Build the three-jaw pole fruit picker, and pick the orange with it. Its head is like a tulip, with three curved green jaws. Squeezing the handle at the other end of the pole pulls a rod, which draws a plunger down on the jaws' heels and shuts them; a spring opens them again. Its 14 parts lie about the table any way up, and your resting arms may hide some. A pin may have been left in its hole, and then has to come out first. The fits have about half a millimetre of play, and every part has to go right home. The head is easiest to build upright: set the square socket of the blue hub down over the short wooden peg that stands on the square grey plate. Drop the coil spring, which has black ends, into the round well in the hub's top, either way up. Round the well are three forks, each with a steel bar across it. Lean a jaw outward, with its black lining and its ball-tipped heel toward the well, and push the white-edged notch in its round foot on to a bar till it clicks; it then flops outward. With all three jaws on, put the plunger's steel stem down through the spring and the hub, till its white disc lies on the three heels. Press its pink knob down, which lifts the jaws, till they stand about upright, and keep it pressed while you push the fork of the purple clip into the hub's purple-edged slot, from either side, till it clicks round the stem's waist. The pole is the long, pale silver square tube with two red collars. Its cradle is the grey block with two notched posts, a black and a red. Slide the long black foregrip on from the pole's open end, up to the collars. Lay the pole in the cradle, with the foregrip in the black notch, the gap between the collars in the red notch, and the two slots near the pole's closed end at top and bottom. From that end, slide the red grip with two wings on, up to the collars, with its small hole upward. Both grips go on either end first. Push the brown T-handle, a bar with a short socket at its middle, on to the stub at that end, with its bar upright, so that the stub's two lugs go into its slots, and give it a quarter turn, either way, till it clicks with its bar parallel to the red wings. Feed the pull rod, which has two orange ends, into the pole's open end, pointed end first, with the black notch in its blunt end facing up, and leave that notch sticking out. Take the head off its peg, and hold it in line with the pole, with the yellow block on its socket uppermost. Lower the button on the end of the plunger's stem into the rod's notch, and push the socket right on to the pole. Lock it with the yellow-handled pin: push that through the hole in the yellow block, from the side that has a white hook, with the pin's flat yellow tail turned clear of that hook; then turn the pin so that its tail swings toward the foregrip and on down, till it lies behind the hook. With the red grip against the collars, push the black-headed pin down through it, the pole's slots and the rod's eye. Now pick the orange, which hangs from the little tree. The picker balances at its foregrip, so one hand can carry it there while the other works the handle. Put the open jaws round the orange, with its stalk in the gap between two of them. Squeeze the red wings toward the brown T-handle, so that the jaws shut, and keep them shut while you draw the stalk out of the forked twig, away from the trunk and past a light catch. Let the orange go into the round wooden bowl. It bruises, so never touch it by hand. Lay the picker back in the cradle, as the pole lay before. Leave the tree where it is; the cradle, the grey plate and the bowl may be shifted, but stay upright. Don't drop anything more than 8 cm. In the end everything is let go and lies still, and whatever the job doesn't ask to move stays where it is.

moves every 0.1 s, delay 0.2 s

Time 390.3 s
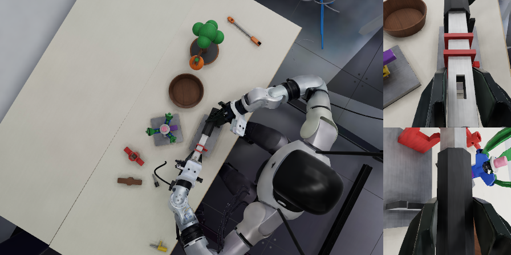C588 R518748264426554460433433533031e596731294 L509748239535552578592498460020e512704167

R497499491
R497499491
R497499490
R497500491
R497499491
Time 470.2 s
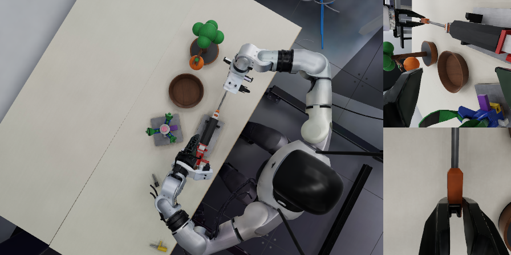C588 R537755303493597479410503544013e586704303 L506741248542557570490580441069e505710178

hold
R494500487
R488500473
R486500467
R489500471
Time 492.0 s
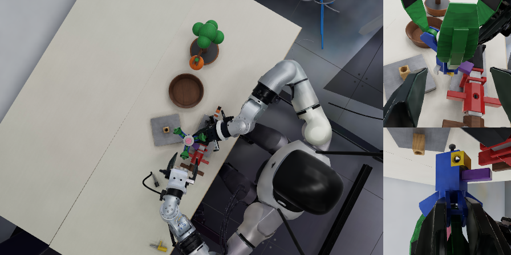C588 R504741252419555480526503404016e565701298 L502735239530541586595489472063e514704164

L530516523502511502500
L531512523503511501500
R498496496498499502490 L535508522504512500500
R496492491496497503490 L537505520504514499500
R495489486495496504490 L536501514504514497500
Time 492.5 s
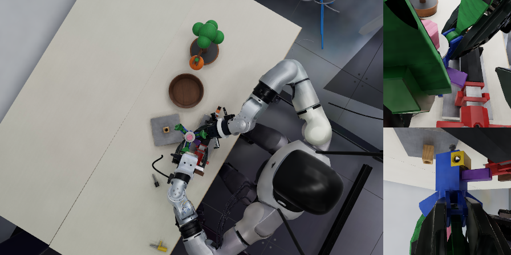C588 R505744256421559485523506403016e566701298 L508742248535542584593493464070e511712169

R494486482494495506490 L536496514505513497500
R493484479493495507490 L538493515507513496500
R493483478493494507490 L539492516508514496500
R493482476492493507490 L540491516508515495500
R493481474492492507490 L542489515508515495500
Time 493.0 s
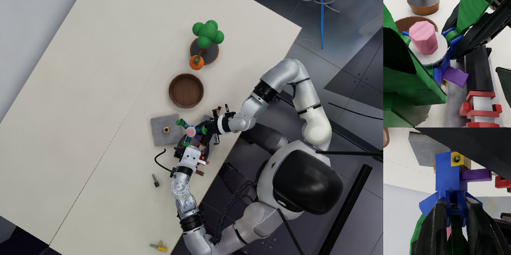C588 R506746260422562491519510402016e567701299 L509746252533543584594497465071e510715172

R492480472491492507490 L543489515508515495500
R492480471491492507490 L544488516509516495500
R492479470490491508490 L545487516509517495500
R491478469490491508490 L545486513509517495500
R491477467489491509490 L544485511509517494500
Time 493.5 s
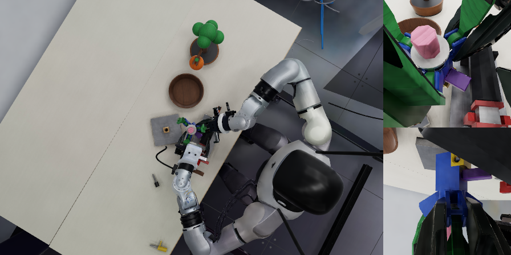C588 R507747262423563493518512402016e567701299 L510747255530543585594499467071e509717173

R491477467489491509490 L544485510509518494500
R491477467489490509490 L544485510509518494500
R491477467490490509490 L544484509509518494500
R491477467490490509490 L544484509508518494500
R491477467490490509490 L544484509508518493500
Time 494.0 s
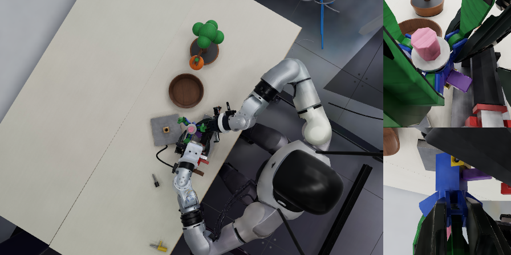C588 R507747262423564494517511402016e568702299 L510747256530543585594500467071e509718174

R491477467490490509490 L544484509508518493500
R491477467490490508490 L544484509509518493500
R491477467490490508490e495513497 L544484509509518493500
R491477467490490508490e497528497 L545485509508518493500
R490476467490490509490e498538494 L544484509509517494500
R490474468491490509490e496539490 L544482510510517494500
R490473469491490509490e494533488 L544481510510518494500
R491472469491491510490 L544480511510518494500
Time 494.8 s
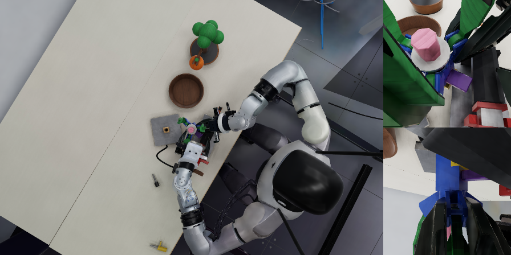C588 R507748262424564493518510402016e569710299 L510748256530544585595499468071e509718174

R491472469490491510490 L545481510510518494500
R492474467489491509490 L545482510509518494500
R493476466489491508490 L546483509509519493500
R493477466489491508490 L546484509509519493500
R493477466488491508490 L546484509509519493500
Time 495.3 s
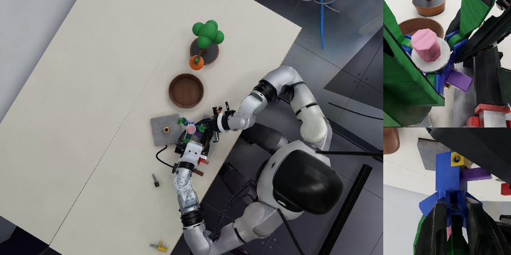C588 R506747262423563494518513403016e570718297 L509747256528543585595500468071e509718174

R493477466488491508490 L546484508508519493500
R493477466488491508490 L546484508508519493500
R502471469482496507490 L546484508508519493500
R512465472475500506490 L546484508508519493500
R517462476470504506490 L545485508508518493500
R518465477468504505490 L540491505505516493500
R516469485471505505490 L532496503503512494500
R517472487472505504490 L527501501500510494500
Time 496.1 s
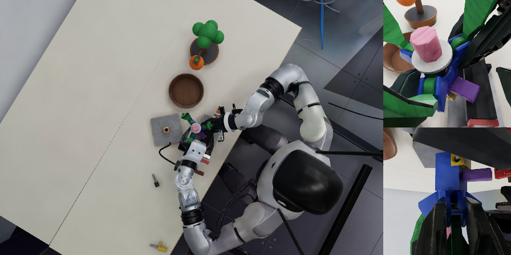C588 R511743262422561490508495400016e576719299 L514743258536537586592502461071e509718175

R517476490473505504490 L522504499499508495500
R516479494474506503490 L517505499498506496500
R517484498475507501490 L513504499499504498500
R518494509479511497490 L507501500
R517496508478510498490 L504501500
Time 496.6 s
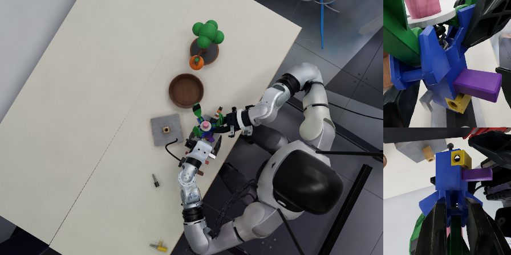C588 R518735261417553480495458409016e589720300 L521742258546534582588497452070e509719176

R516496509478510498490
R515497510479510498490
R514497510479510498490e529499491
R513499510479510498490e527502489
R513500511478510498490
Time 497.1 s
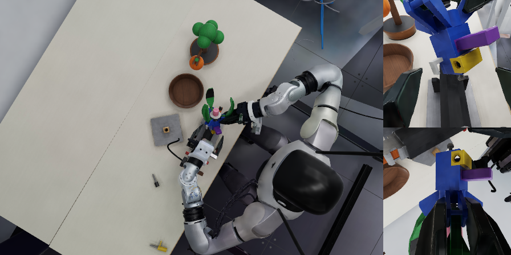C588 R526735268416551481475432431016e605718298 L522743258547534582587497451070e509720176

R512502514479511498490
R511503515479511497490
R510504515479511498490
R510506515479511497490
R510508515478511497490
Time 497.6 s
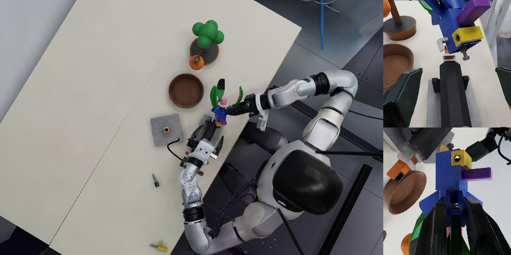C588 R531736275414548482462416460016e615718293 L522743258547533582587497451070e509720176

R510509515478511497490
R509512516478511497490
R509513516478511497490
R507515515478510497490
R506515513480509497490e503509493
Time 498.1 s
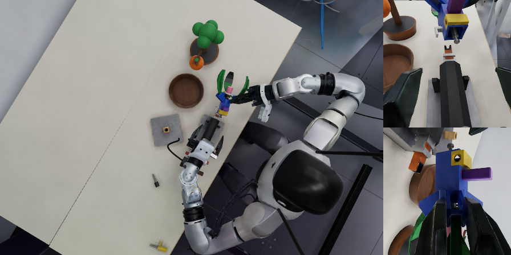C588 R535739283413546484454411491016e620718289 L522743258547533582587497451070e509720176

R504514509483507498490e501509495
R504515503488504498490
R503515499492501498490
R502513497494500499490
R502511496494500499490
